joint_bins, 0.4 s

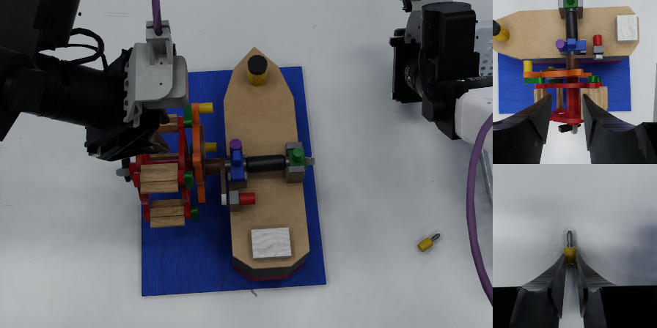R joints 9 115 69 2 1 2, 489 -230 19, 71 9 -70, 11 -99 -1, 12. L joints -19 89 84 -57 45 57, 297 97 217, 8 -78 -62, -100 -6 -5, 33. Camera 4 4 860, 37 0 -93, 2 -100 1

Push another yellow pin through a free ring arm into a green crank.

128 128 128 128 128 128 0 124 119 113 135 127 124 100
